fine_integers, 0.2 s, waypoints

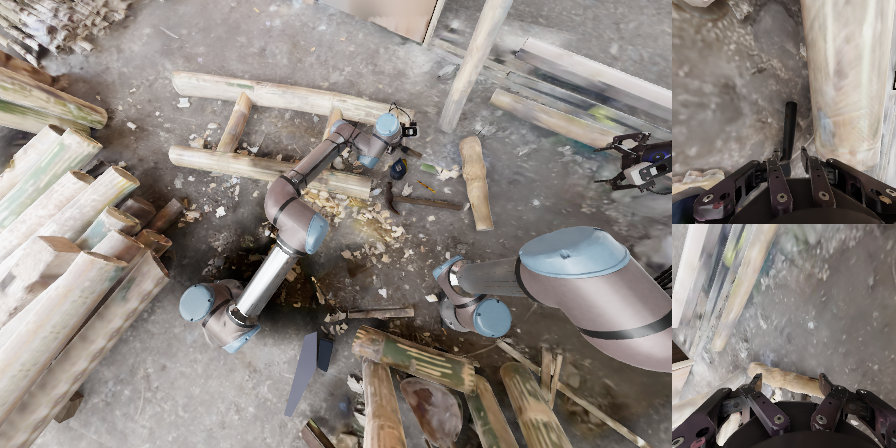R 466 -761 325, 31 17 -94, -94 -12 -33, 88. L 733 -236 30, 37 -35 -86, 80 -36 48, 37. Camera 82 7 969, 25 3 -97, 5 -100 -2
46630,-76126,32504,-21174,18299,-1755,8758,73317,-23603,3025,22376,13723,1829,3690

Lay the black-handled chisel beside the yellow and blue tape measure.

46637,-76130,32501,-21177,18295,-1756,8760,72017,-20921,10570,22285,13664,1863,4388
